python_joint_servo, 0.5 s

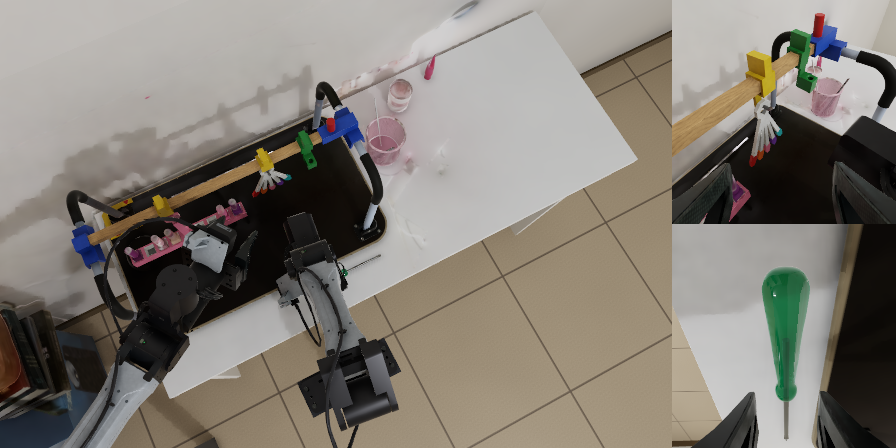R joints -7 78 46 -56 10 -97, 204 -306 55, 0 -18 -98, 100 -1 0, 37. L joints -55 97 85 -8 -2 -1, 309 -181 307, 57 -75 -34, -80 -60 0, 60. Camera 15 -224 1249, 23 -12 -97, -45 -89 0
right.servo_j([-0.127, 1.367, 0.801, -0.985, 0.174, -1.694])
right.gripper.move(0.037)
left.servo_j([-0.958, 1.685, 1.479, -0.137, -0.031, -0.017])
left.gripper.move(0.060)

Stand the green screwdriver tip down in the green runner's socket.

right.servo_j([-0.157, 1.421, 0.722, -0.845, 0.173, -1.719])
right.gripper.move(0.036)
